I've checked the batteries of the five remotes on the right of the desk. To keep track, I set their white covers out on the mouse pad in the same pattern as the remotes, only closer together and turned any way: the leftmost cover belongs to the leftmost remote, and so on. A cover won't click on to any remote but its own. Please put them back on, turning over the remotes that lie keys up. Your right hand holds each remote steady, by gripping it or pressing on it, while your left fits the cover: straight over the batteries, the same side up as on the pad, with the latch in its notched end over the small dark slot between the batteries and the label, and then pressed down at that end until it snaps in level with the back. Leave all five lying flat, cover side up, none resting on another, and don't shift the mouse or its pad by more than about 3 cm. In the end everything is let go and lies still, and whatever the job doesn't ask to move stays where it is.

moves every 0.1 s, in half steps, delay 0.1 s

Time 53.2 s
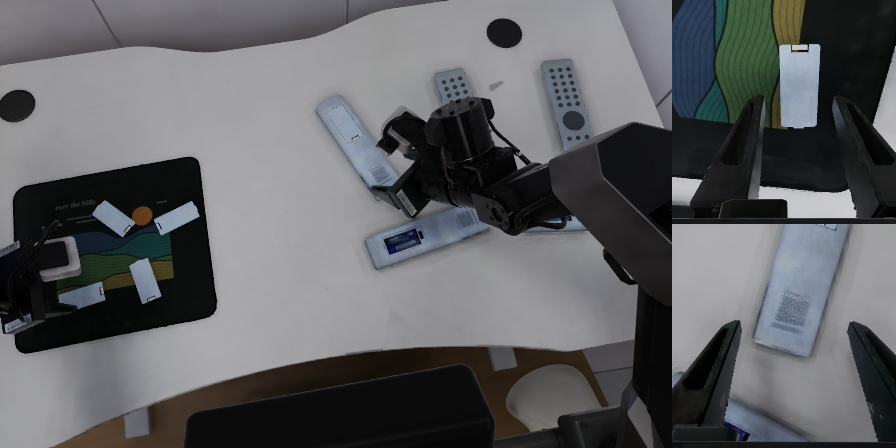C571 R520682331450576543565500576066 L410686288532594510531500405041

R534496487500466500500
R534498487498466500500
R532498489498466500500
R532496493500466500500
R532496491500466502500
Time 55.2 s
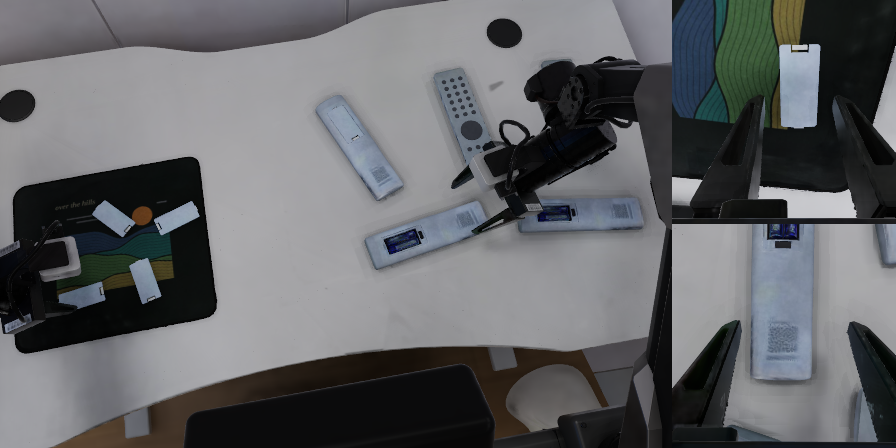C571 R545682317438576478465499594066 L410686288532594510531500405041

R511500498
R513500496
R511498498
R504498499
hold
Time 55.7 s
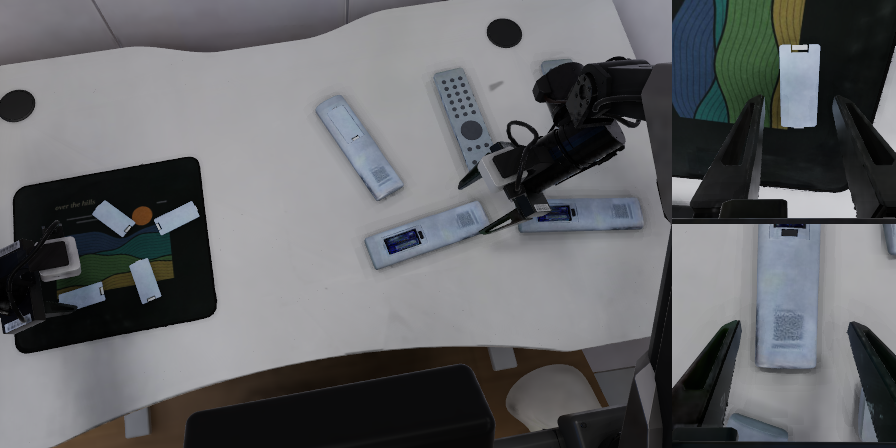C571 R547682317438576478465499594066 L410686288532594510531500405041

hold
R501510496 L502508500
R501520492 L504518501
R502526490 L504524501
R502528490 L507526497
R501518494 L507518497
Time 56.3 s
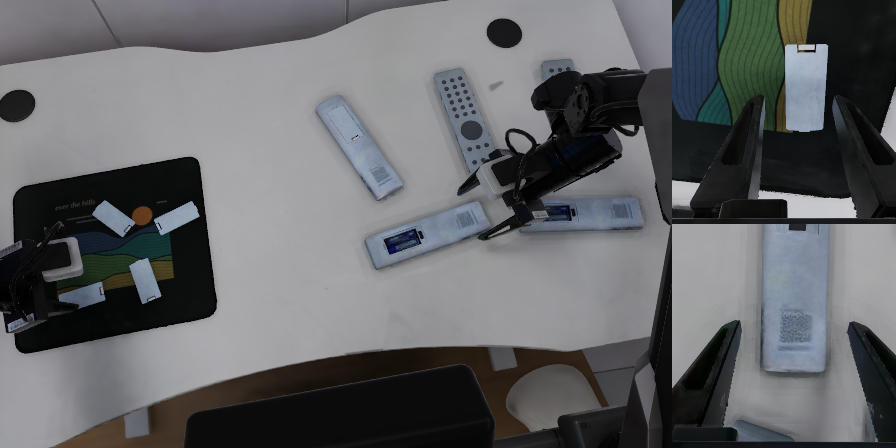C571 R547685316438576478465499594066 L409688289532594512531501405041

R500516498 L507516497
R500516500 L506516499
R500514500 L506514499
R500514498 L504512499
R500514500 L504514499
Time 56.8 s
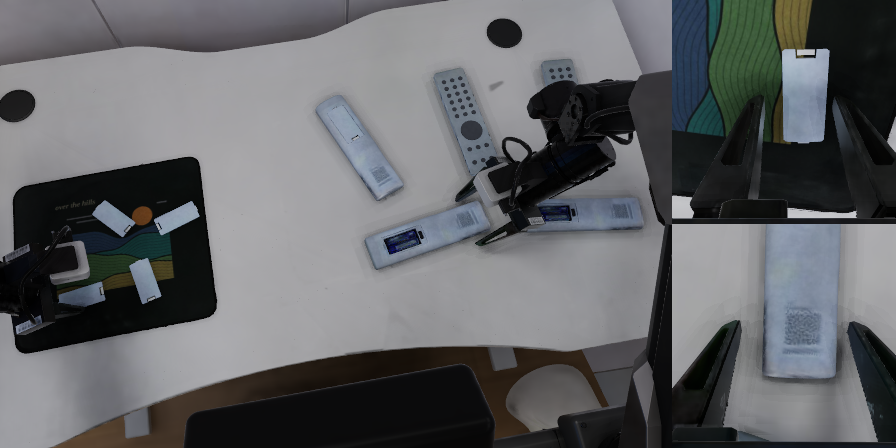C571 R547689315439576478465499594066 L410691288532594511531501405041

R500512500 L504512499
R500512500 L504512499
R500514500 L504514499
R500510498498500498469 L504510499
R500504498498500498469 L505506497
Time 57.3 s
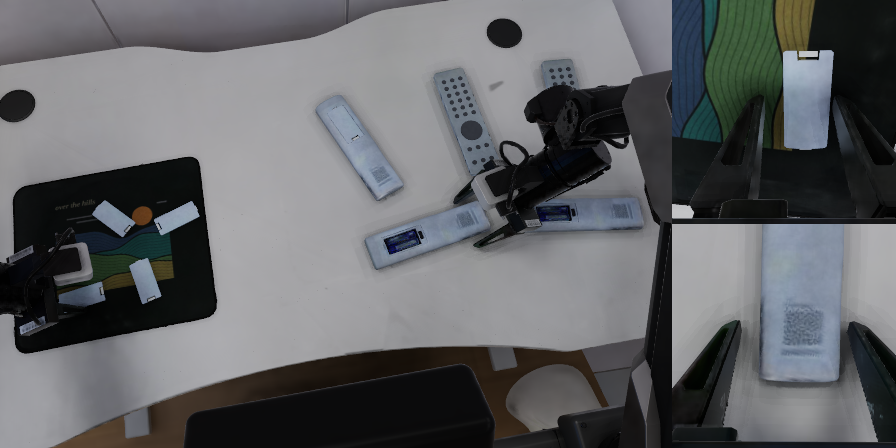C571 R547692315439576478465499594060 L410693289532594512531501405041

R500500500500500500483 L505508497498500500479
R500500502500500500487 L504508499498500500479
R500500500500500500487 L501506504500500500489
R500500500500500500487 L501506504500500500494
L502508502500500500494
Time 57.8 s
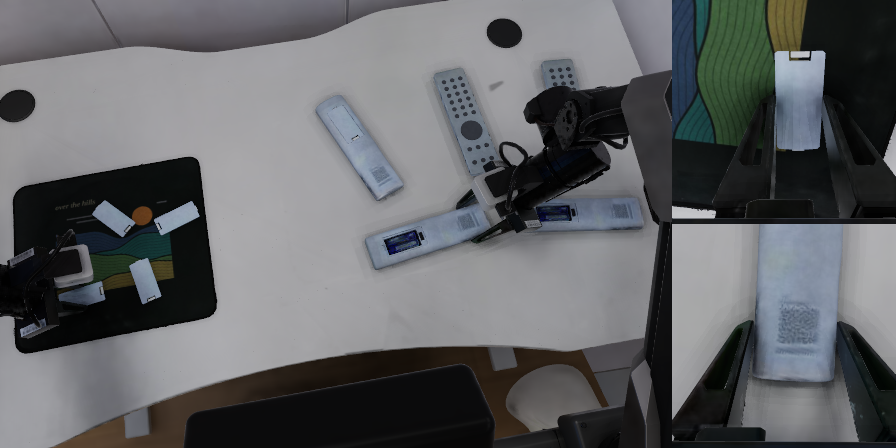C571 R547692315439576477465499594050 L410693288532594511531500405027

L502508500500500500494
L502506502500500500504
L501506504
L501506504
L501506504
R500482500 L501494504
R500464500 L501484504
R479448493502508500490 L506464503500504500500
R459438489504516501490 L509446506500508500500
R439454476504520503490 L526448512502516498500
R430478470502526502490 L542460517502522498500
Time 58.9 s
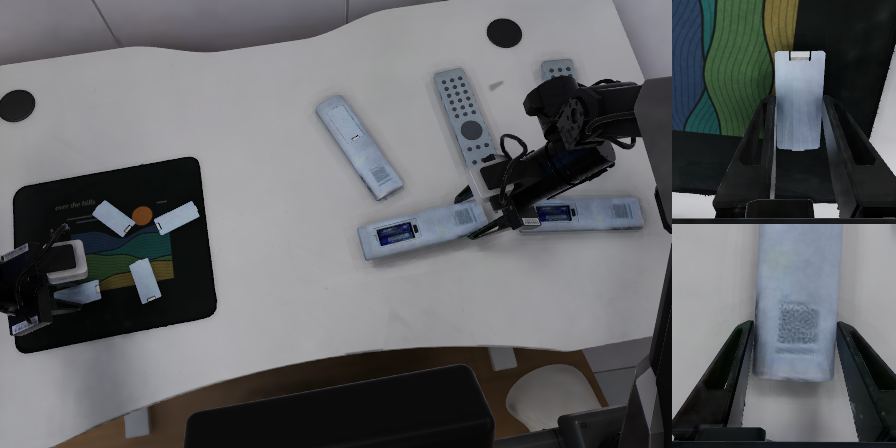C571 R543684314439577483474501597050 L412687288533594508528498404027

R449490476502516502490 L537476512500518498500
R450494474504514503490 L542486513500520498500
R439496478502526502490 L552492515500524498500
R453494480504512503490 L543496511500518498500
R454496474502512502490 L545500511498518498500
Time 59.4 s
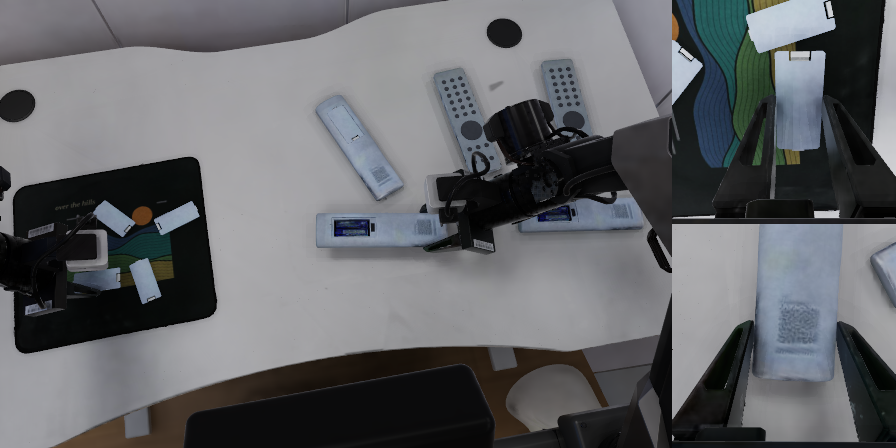C571 R529683308436577496495501600050 L421682291536593504512500401027

R445498475500526500490 L553500513498522498500
R435492465504522503490 L560502516499526496500
R437492462504520503490 L561502514499526496500
R443494462504522503490 L559502514498524498500
R446494461504520503490 L559502514496524497500
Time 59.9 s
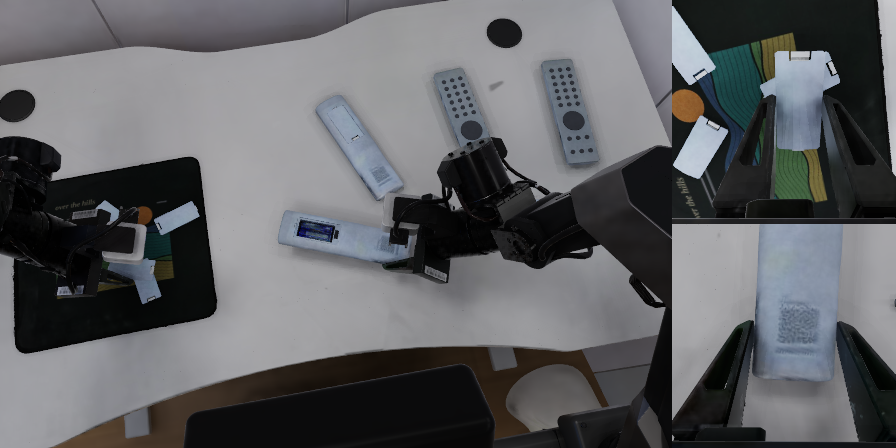C571 R516683303437577511518501598050 L432681295538592497494500400027

R450494459502520502490 L557502513496524497500
R453494462502518502490 L553504513498522498500
R455494464502516502490 L551504510498522498500
R457494467502516502490 L551504510498522498500
R458500469502516502490 L549504510498520498500
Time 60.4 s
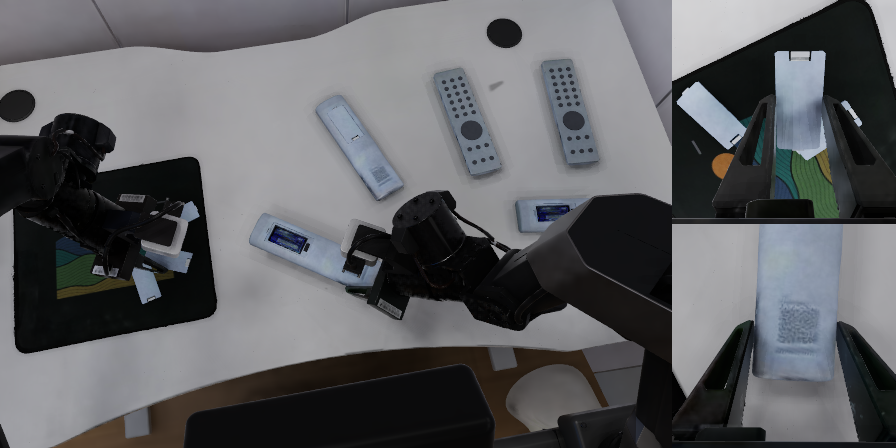C571 R506682295441577524538501592050 L444681298539592490476499403027

R462504472502514502490 L547504510498520498500
R465510476502510500490 L545504507498518498500
R469514481500508500490 L543504507498518498500
R478520486 L541506507496518497500
R483520493502502502490 L541506507496516497500
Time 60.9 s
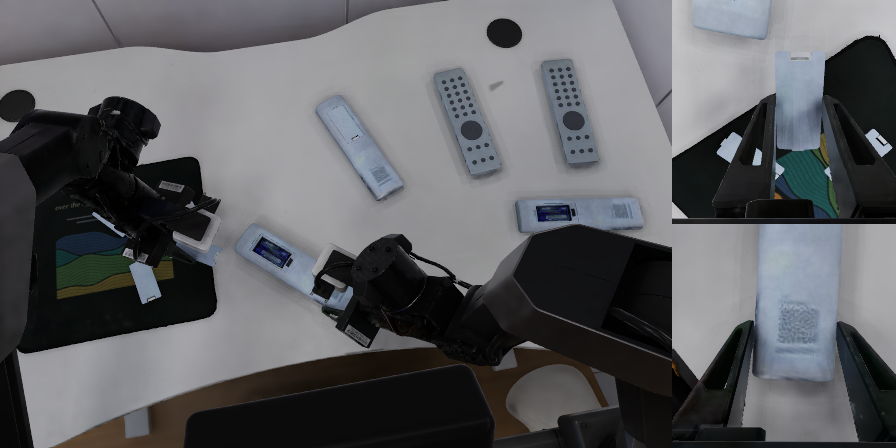C571 R499686288445578530549500587050 L454680301538591484461500408027

R490520498 L540508504498516498500
R496520499 L538508502498516498500
R498516500 L534508501498512500500
R498514500 L534510501498510500500
R498512502 L531512497498508500500
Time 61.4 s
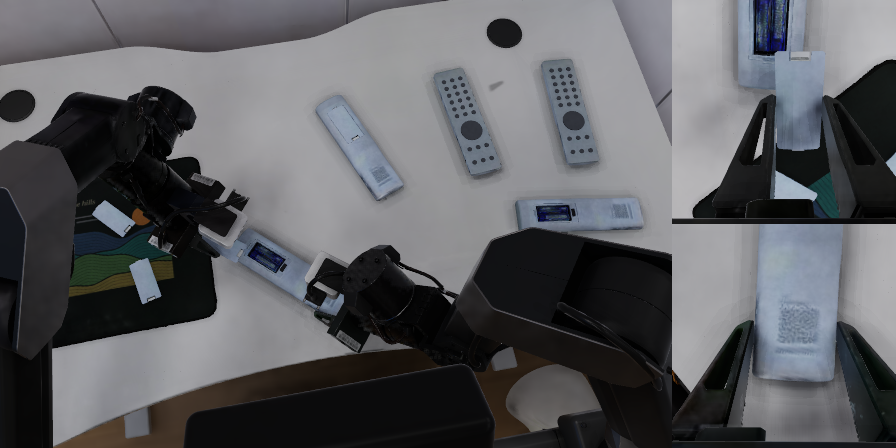C571 R497691288444577532549500587050 L462681303538590479451500413027

R498512502 L529512497498506500500
R498508502 L527512494
L525512494
L521512493
L519512493
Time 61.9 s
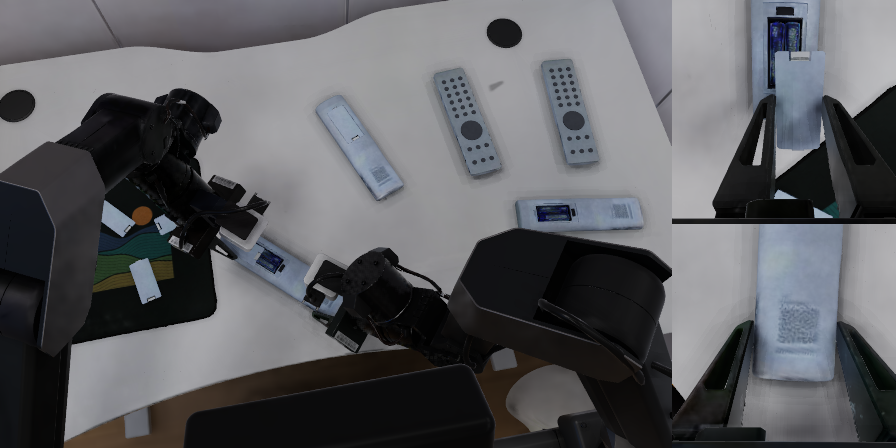C571 R496692288444576532550500587050 L467683303537590478449500414027

L517512493
L517512493
L515510492
L515510492
L513508492
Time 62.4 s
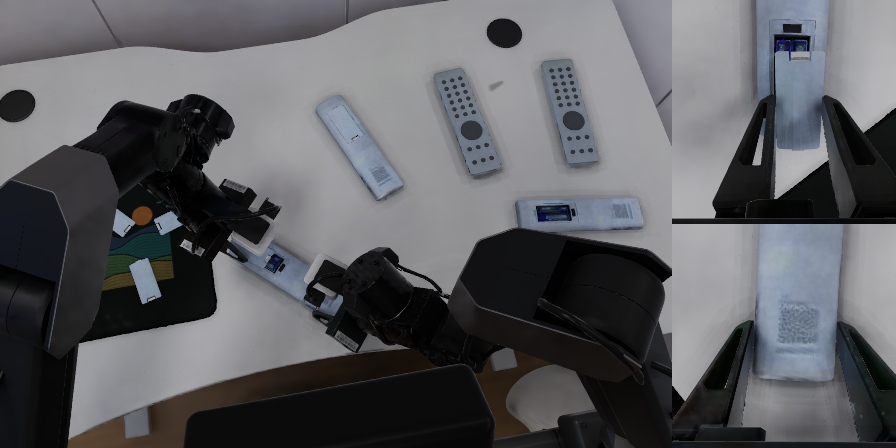C571 R496692288444576532550500587050 L470685302537590478449500414027

L513508494
L511506496
L507504497
L505504497
L505502497
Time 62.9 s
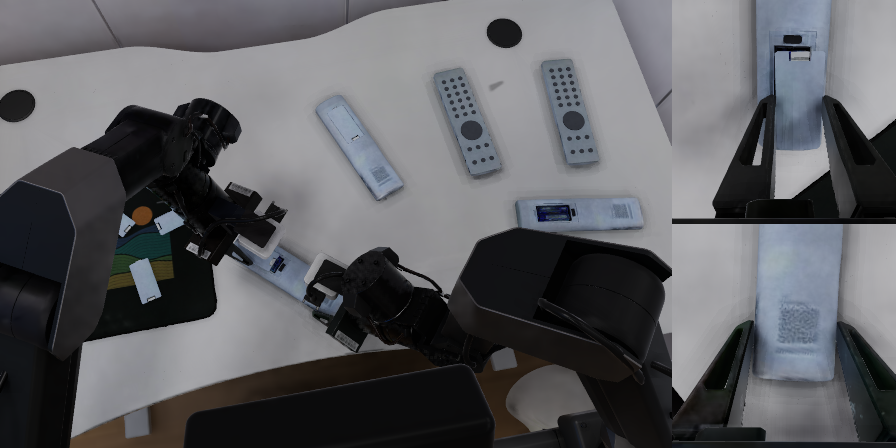C571 R496692289444576532550500587050 L472686302537590478448500414027

L505502497
L504502499
L504502499
hold
hold
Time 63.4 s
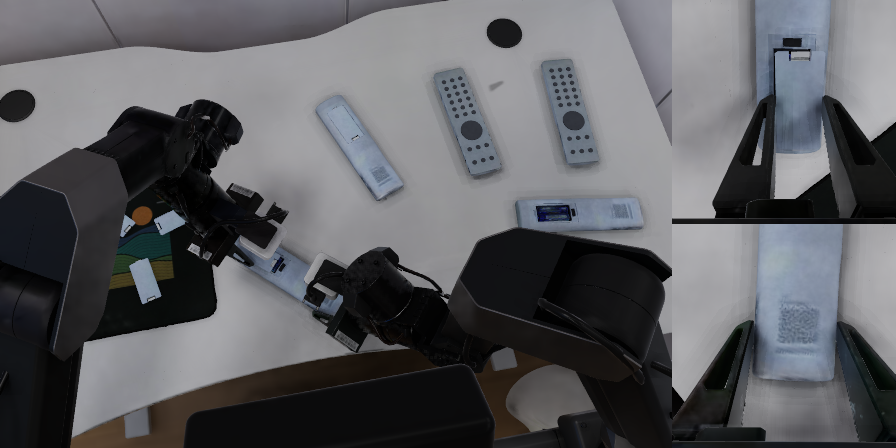C571 R496692289444576532550500587050 L472686301537590478448500414027

hold
L504504499
L509508497
L509510497
L509510495
L509512495
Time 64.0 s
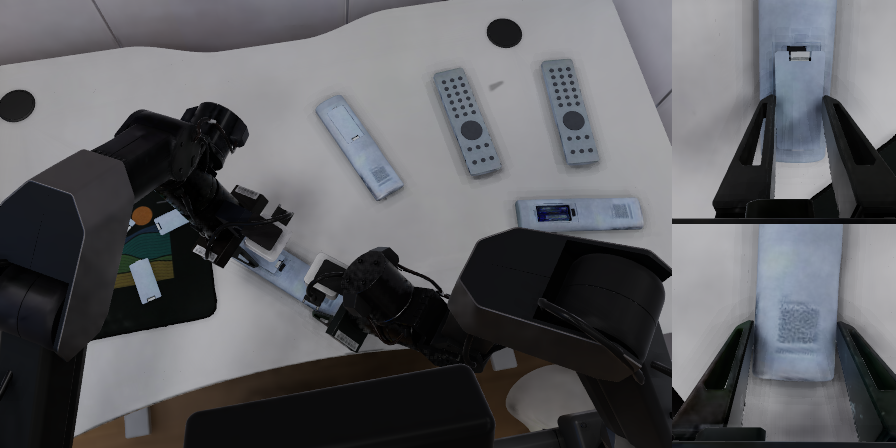C571 R496692289444576532550500587050 L474687301537590478448500414027

L509510495500502500500
L504506499
hold
hold
hold
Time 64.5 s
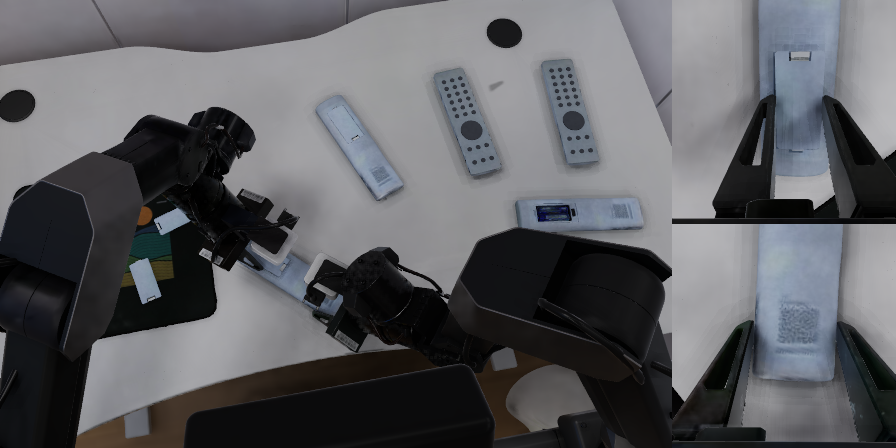C571 R496692289444576532550500587050 L475689301537590477448500415027

hold
L500500500500500500514
L500500500500500500512
L500500500500500500507
hold
hold
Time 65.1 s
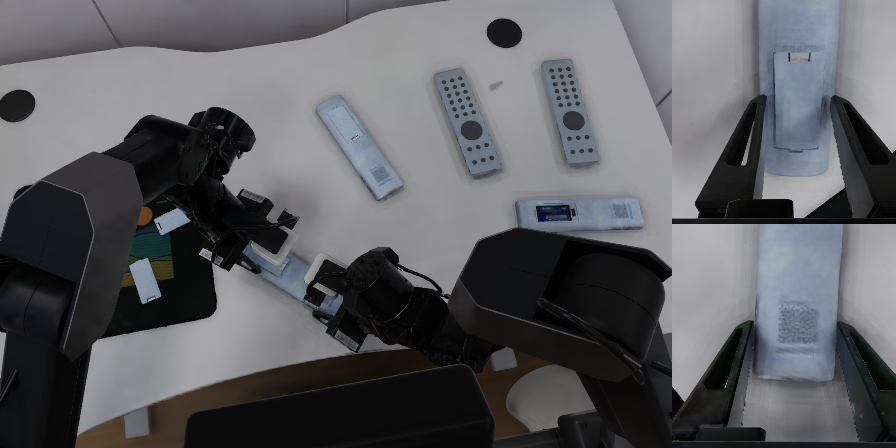C571 R496692289444576532550500587050 L475689301537590477448500415038

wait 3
L500490500
L500482500
L505478495
L511476494
L520484487500502500496
L525492484
L523498485500502500479
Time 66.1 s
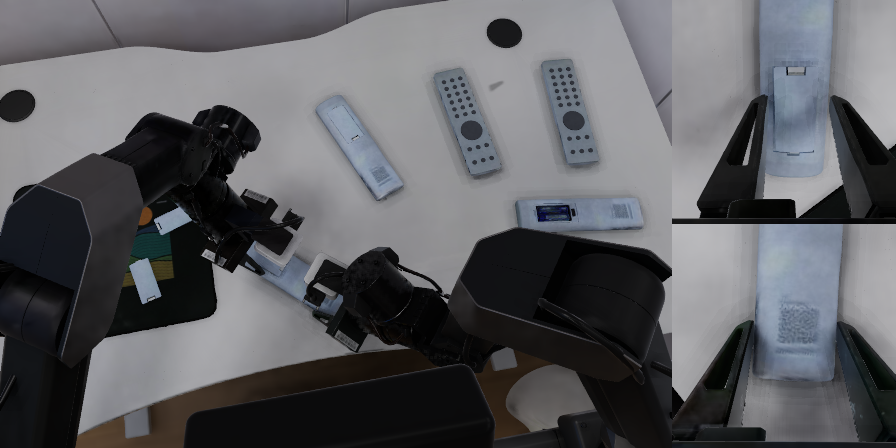C571 R496692289444576532550500587050 L477686299537590477448500415036

L516500490500500500481
L507510495500500500490
L502514498
L500516500
L500516500
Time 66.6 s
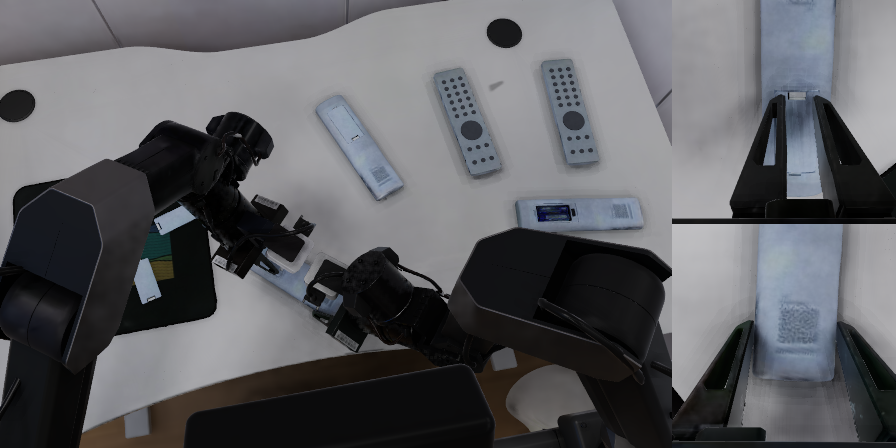C571 R496692289444576532550500587050 L480687298537590477447500415016

L500518498
L498518498
L498516498
L498512498
L498508500
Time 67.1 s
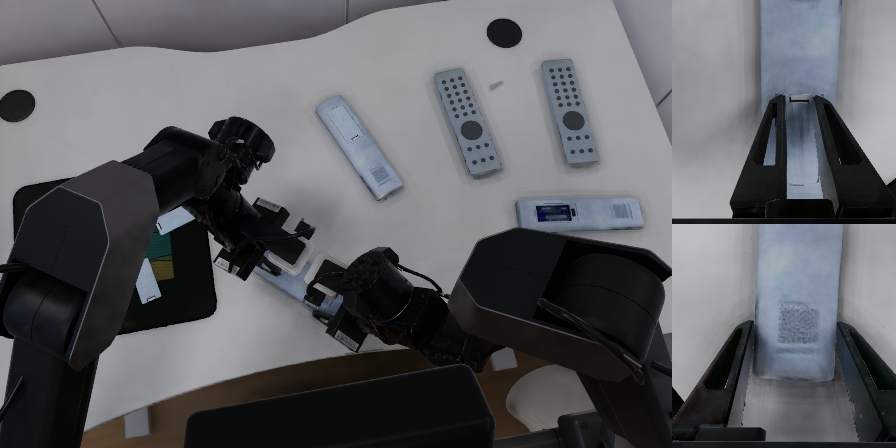C571 R496692289444576532550500587050 L480689298538590477448500415016

L498508500
L498508500
L498508500
L498506500
L498506500
L498506498
L498488498
L498470498
L500454502500492500500
L501444506502486498500
L501450506502476498500
L501462506500466498500
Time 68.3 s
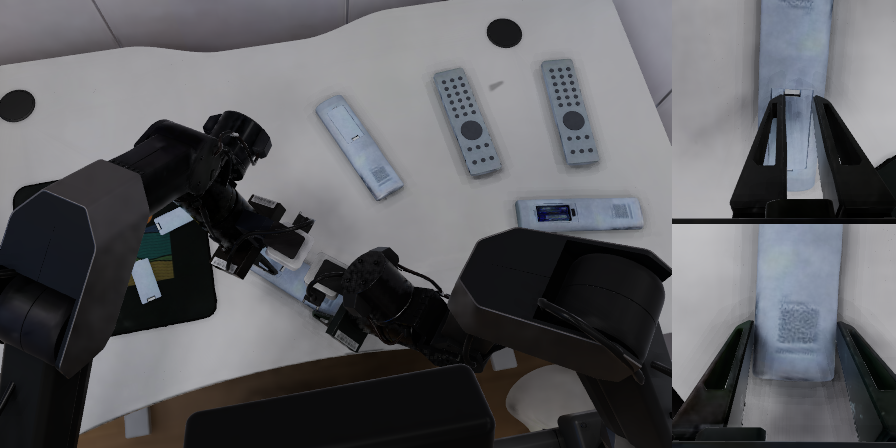C571 R496692289444576532550500587050 L480684297538590478454498411016

L499472506501464496500
L499474506499462496500
L497474508497462495540
L496474510499462494540
R500480498 L494476509499462492540
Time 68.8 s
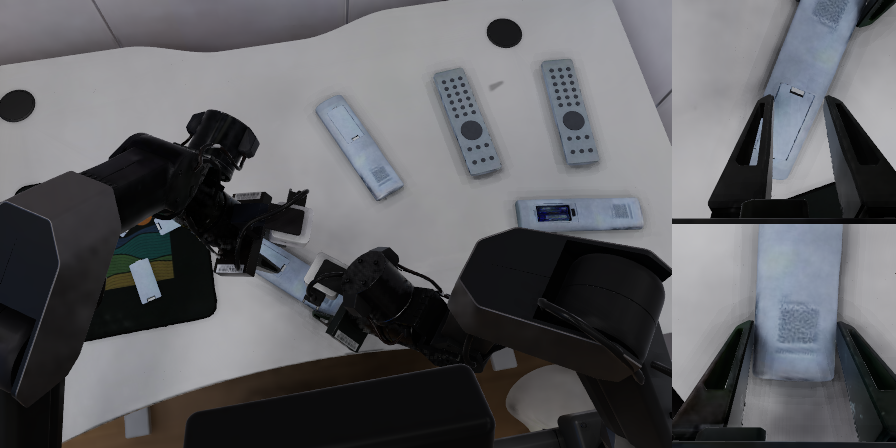C571 R496692289444576532550500587050 L481679298546588489487495401039

R500462500 L495474507497462491527
R514444512502492502490 L494474509495462491514
R527436523501486504490 L494476509495464491500
R520450526503494505490 L495482507499478494500
R529472533503486505490 L495482507499480494500
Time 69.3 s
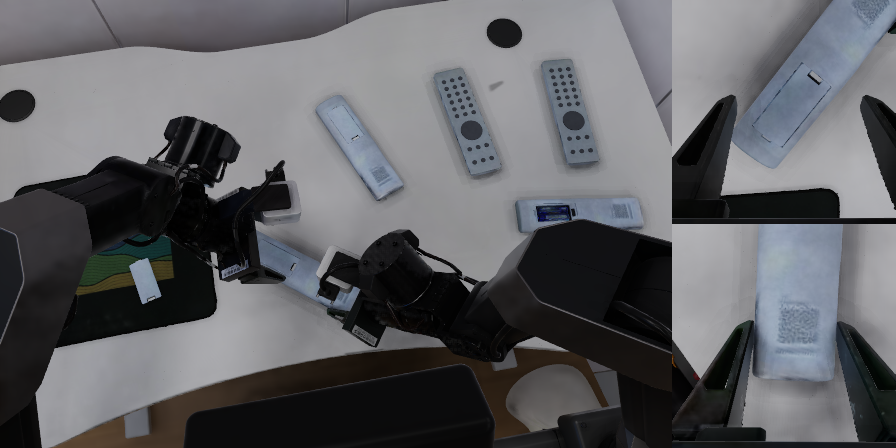C571 R502685289444578528545500590050 L480676300553585500518489402075

R542488539501472504490 L497482508495470491500
R544492542500486502490 L495484505497478491500
R542490543502484502490 L495482505498478489500
R544488544502470502490 L494480509494468489500
R536490540502488502490 L495484507497478493500
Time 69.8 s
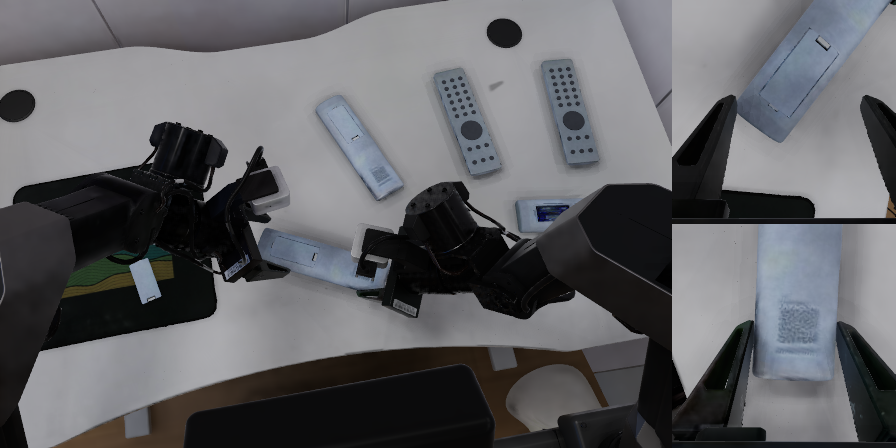C571 R511684295438578513522501597049 L480674301558581508539482410075

R536490540501488504490 L497482508498480489500
R545492534502474502490 L496482510492470487500
R559494546502478500490 L492482511490466484500
R556492541502478502490 L494480511491466482500
R555494535500478502490 L492480511491466482500
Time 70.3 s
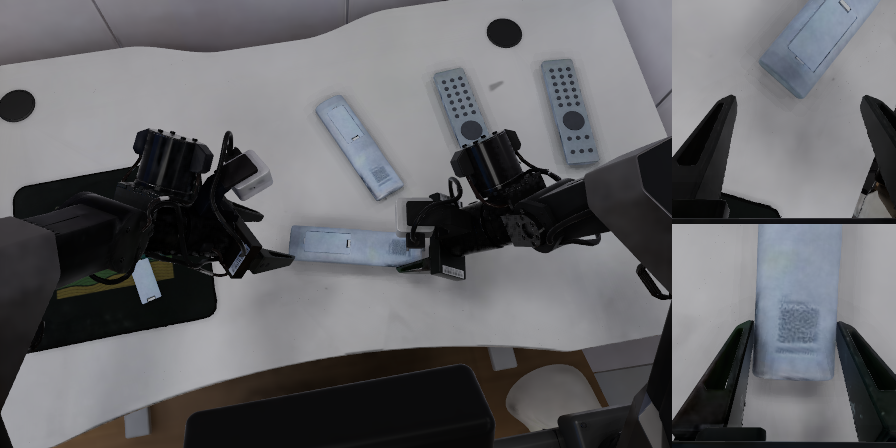C571 R523683303436577501501500600049 L480672303563576517558469425075

R555496533500480502490 L492480509491468482500
R552496529500482502490 L494480509489468482500
R550496526500482502490 L494480511489468480500
R545494523500484502490 L494480511489470480500
R543496525500486502490 L492482509489470480500
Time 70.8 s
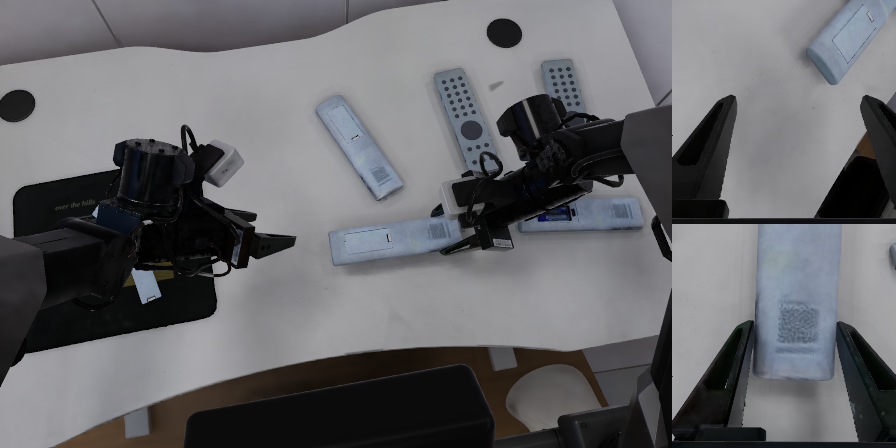C571 R536683309437577487480500598049 L480669305568567528570450449075

R539500522500484502490 L492482509487472478500
R537502522500486500490 L492482509488472476500
R531508519500490500490 L492484511488472476500
R527514519500490500490 L494484511486474475500
R518520513500494500490 L492484511486474475500
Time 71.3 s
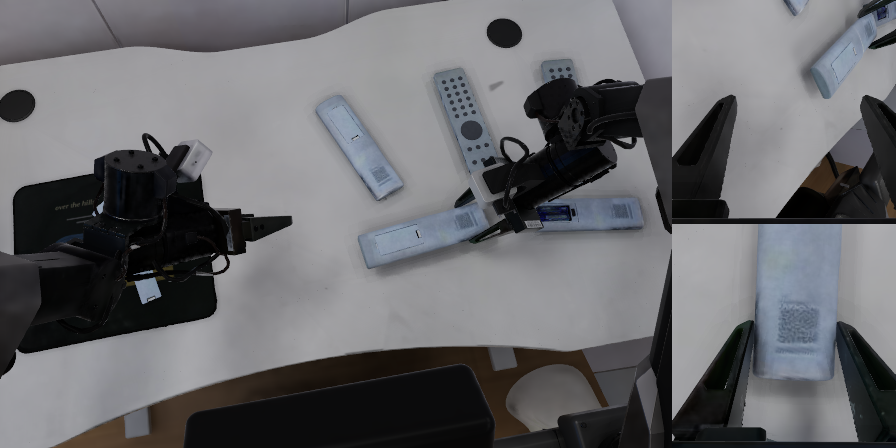C571 R545684313439576479467500594049 L479666307573557538567430476075

R511524510 L492484511486476475500
R505522505502498500490 L492486509486476475500
R503520505 L494486511486476475500
R500510502 L495492505492488485500
R500510502 L495494505490488484500
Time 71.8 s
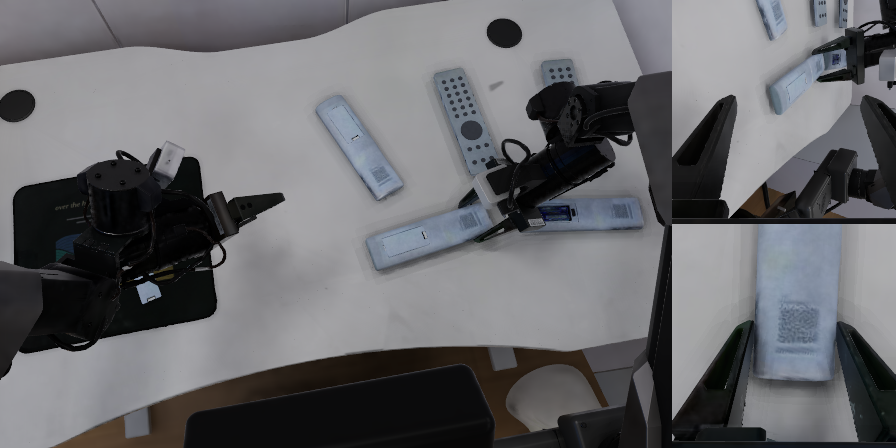C571 R548690314440577477465500594049 L479662310576546546552415499075

R500510502 L494490509485482477500
R500508500 L493492505492488485500
R500508500 L493494505491488482500
R500510502 L494490509484484473500
R500508502500500502518 L494490511482482471500
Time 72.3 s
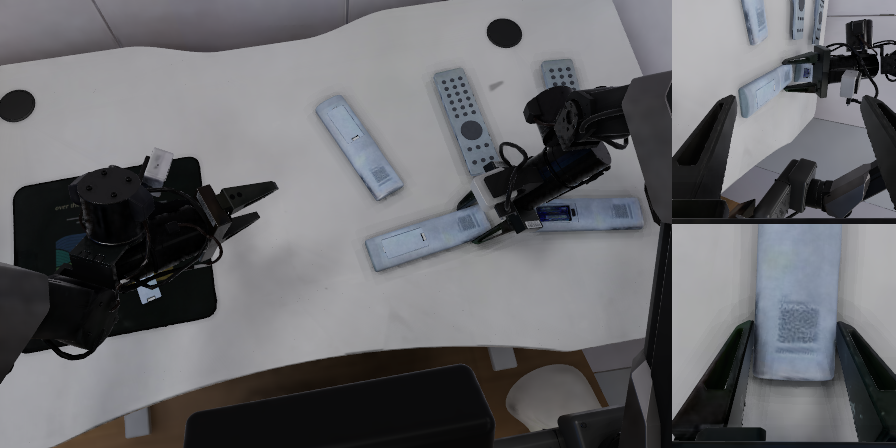C571 R548692315440577477465500594049 L478660311577537551535408515075

R500504500500500500518 L492492509482482471500
R500502500500500500512 L493496505490490484500
L496500501
L498496502
L498496502
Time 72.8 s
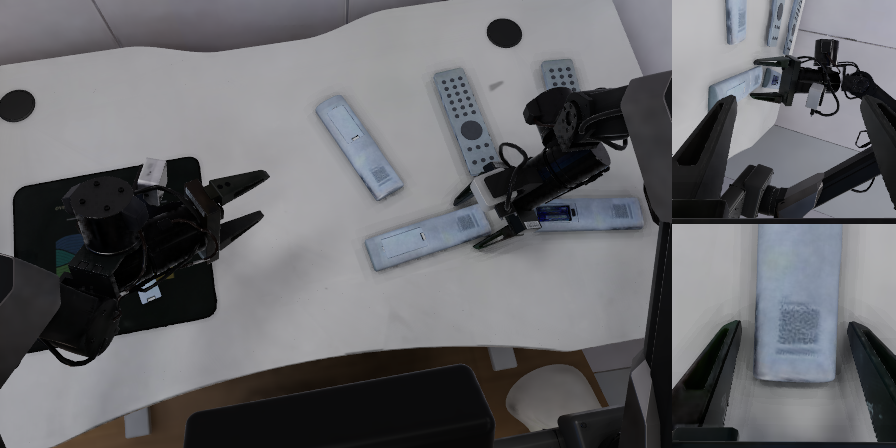C571 R547693315439576477465500594065 L478659313578531555518405527075

L498494502
L498496502
L498496502
hold
R500482500 L497494504494494487500
R500464502 L497490508486488473500
R499456504500508500505 L496494510483488469500
R501456508502518500505 L497500508480488471500
R502468511502528500500 L495500507482490473500
R502476512502536500500 L497496508484492475500
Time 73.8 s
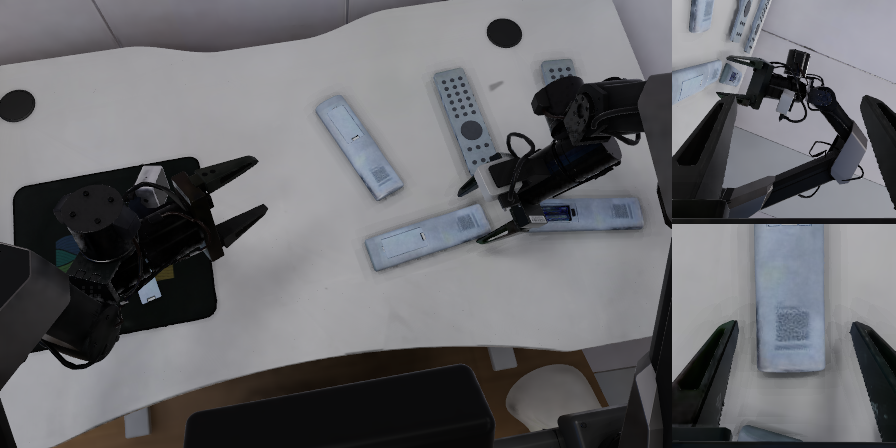C571 R547686316438576482474501596069 L477655315578519559492408540075

R504484515502538500500 L496496510489494482500
R504484515502536500500 L496496510494496489500
R505488517502536500500 L497498506497498495500
R505492517502538500500
R505494517502538500500
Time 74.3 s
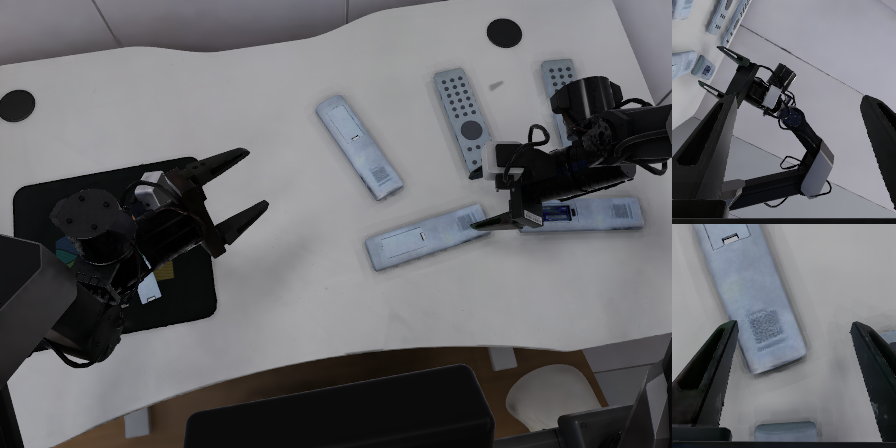C571 R548682321435576505509501600070 L476654316578514561480414546075

R505496517502536500500
R505498519502536500500
R505498519502538500500
R503498517502536498500
R501498516502534498500
